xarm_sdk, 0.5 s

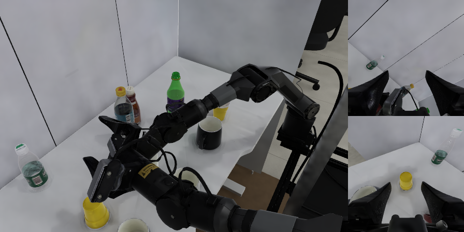R 335 261 140, 41 69 -60, 86 -51 0, 73. L 303 285 338, 99 -10 4, -9 -58 81, 89. Camera -41 519 754, 41 -62 -67, -83 -56 0
right.set_servo_cartesian([334.7, 261.1, 140.2, -179.5, -53.1, 58.8])
right.set_gripper_position(624)
left.set_servo_cartesian([303.1, 284.9, 337.5, 87.1, -35.8, 85.7])
left.set_gripper_position(759)

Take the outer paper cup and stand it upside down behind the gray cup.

right.set_servo_cartesian([334.1, 260.1, 146.3, -179.5, -53.9, 58.8])
right.set_gripper_position(627)
left.set_servo_cartesian([303.1, 284.9, 337.4, 87.2, -35.7, 85.7])
left.set_gripper_position(765)
